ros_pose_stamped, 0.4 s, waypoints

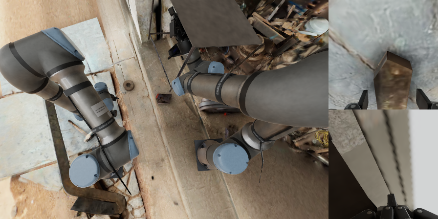R 591 -82 641, 59 49 64, -76 61 23, 0. L 302 387 9, -47 14 -87, -28 -96 0, 70. Camera 81 -1 1054, 24 -5 -97, -7 -100 4
right_pose: {position: {x: 0.5907, y: -0.0816, z: 0.6413}, orientation: {x: -0.082, y: 0.414, z: 0.435, w: 0.795}}
right_gripper: {position: 0.0003}
left_pose: {position: {x: 0.3023, y: 0.3866, z: 0.0086}, orientation: {x: -0.958, y: 0.137, z: 0.249, w: 0.036}}
left_gripper: {position: 0.0696}

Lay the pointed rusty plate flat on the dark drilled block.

right_pose: {position: {x: 0.5914, y: -0.0828, z: 0.6444}, orientation: {x: -0.080, y: 0.410, z: 0.435, w: 0.797}}
left_pose: {position: {x: 0.3023, y: 0.3862, z: 0.0085}, orientation: {x: -0.958, y: 0.138, z: 0.250, w: 0.036}}
left_gripper: {position: 0.0130}
